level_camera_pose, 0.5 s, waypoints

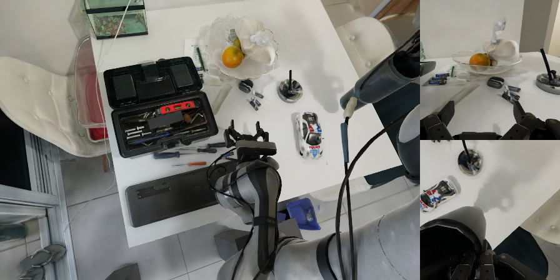R 671 549 462, 3 100 1, 47 -2 88, 7. L 247 805 334, 1 23 97, 100 0 -2, 89. Camera 872, 14 94 30, 99 -15 0
R668637365503600501547498588007 L562701333501523597600500498089

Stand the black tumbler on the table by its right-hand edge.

R675651369501600500539500592000
